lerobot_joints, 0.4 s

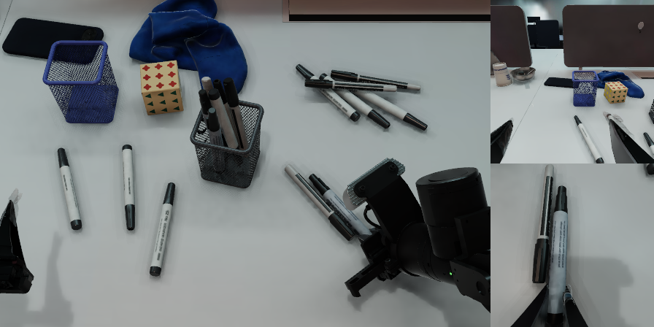R joints 21 78 28 2 -10 -14, 291 -154 12, 51 39 -77, 60 -80 0, 15. L joints 1 2 1 4 2 0, 247 291 159, 100 -3 -1, -3 -100 1, 88. Camera -24 -16 687, 53 3 -85, 1 -100 -2
{"right_j1.pos": 20.5, "right_j2.pos": 78.1, "right_j3.pos": 28.0, "right_j4.pos": 1.6, "right_j5.pos": -9.5, "right_j6.pos": -13.9, "right_grip.pos": 17, "left_j1.pos": 0.8, "left_j2.pos": 1.9, "left_j3.pos": 0.8, "left_j4.pos": 4.2, "left_j5.pos": 2.5, "left_j6.pos": 0.4, "left_grip.pos": 100}

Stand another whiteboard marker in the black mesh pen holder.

{"right_j1.pos": 20.4, "right_j2.pos": 75.0, "right_j3.pos": 29.7, "right_j4.pos": -3.9, "right_j5.pos": -9.4, "right_j6.pos": -14.1, "right_grip.pos": 0, "left_j1.pos": 0.8, "left_j2.pos": 1.9, "left_j3.pos": 0.8, "left_j4.pos": 4.2, "left_j5.pos": 2.5, "left_j6.pos": 0.4, "left_grip.pos": 100}
